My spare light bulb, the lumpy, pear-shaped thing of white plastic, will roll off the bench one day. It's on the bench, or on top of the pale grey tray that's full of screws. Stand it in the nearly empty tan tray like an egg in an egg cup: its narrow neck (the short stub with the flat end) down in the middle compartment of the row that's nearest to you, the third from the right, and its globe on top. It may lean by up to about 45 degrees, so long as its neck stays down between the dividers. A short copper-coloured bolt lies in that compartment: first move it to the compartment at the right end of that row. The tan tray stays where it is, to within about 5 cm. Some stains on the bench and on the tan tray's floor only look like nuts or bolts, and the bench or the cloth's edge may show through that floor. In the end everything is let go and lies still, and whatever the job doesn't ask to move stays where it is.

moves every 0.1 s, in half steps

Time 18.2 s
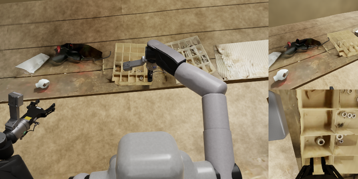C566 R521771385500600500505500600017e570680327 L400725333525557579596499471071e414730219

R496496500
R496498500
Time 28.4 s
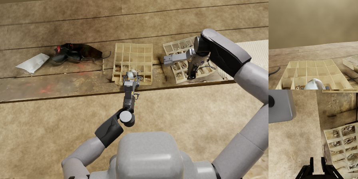C566 R566734369500600500505500600017e611651305 L497759388509513599600499491051e434744268

L500504498
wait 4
L498506500
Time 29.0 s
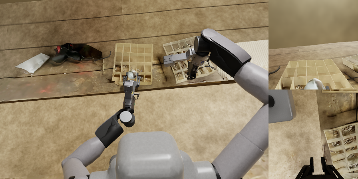C566 R566734369500600500505500600017e611651305 L497759388509513599600499491051e434744268

L498510500
L498508500
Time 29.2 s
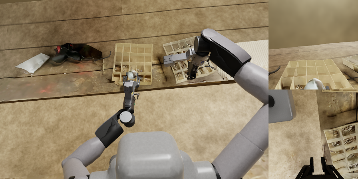C566 R566734369500600500505500600017e611651305 L497760388509513599600499491051e434744268

L500506500
L500506500
L500506500
L498506500
L498506500
L500506500
L500506500
L500504500
L498504500
L498504500
L500504500
L500504500
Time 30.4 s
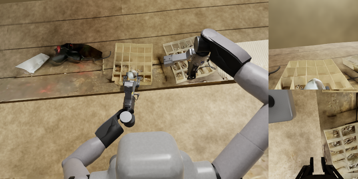C566 R566734369500600500505500600017e611651305 L497760388509513599600499491051e434744268

L498504500500500502520
L498504500500500502520
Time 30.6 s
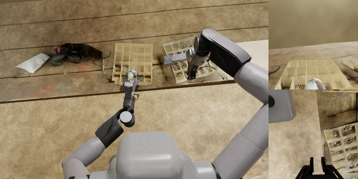C566 R566734369500600500505500600017e611651305 L497761388509513599600500491059e434744268

L500502500500500500518
L502492500
